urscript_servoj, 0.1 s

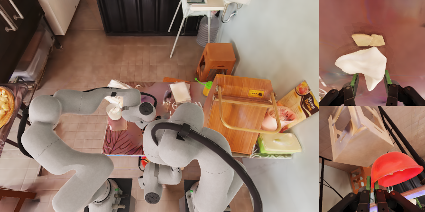R joints 46 28 25 -157 -107 129 24, 177 -7 -45, 63 -4 -77, 36 90 25, 5. L joints -127 -65 107 -139 104 122 86, 447 41 28, 28 -3 -96, -7 100 -5, 49. Camera -106 -15 1124, 52 0 -85, 2 -100 1
servoj([0.8065, 0.4873, 0.4370, -2.7408, -1.8624, 2.2550, 0.4192]) # right
rq_move(241) # right
servoj([-2.2194, -1.1370, 1.8624, -2.4318, 1.8178, 2.1298, 1.5035]) # left
rq_move(109) # left

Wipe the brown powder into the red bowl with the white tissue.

rq_move(255) # right
servoj([-2.1740, -1.1009, 1.8372, -2.5386, 1.8349, 2.1168, 1.4353]) # left
rq_move(230) # left
